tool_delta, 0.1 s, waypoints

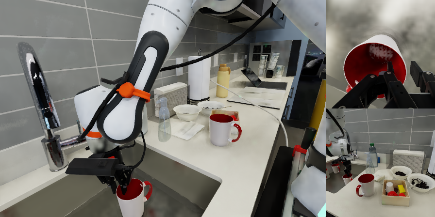R -162 424 404, 11 99 -3, -97 11 23, 33. Camera 519, -1 33 94, 100 4 0

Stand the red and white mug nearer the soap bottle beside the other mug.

R500502501498500502499
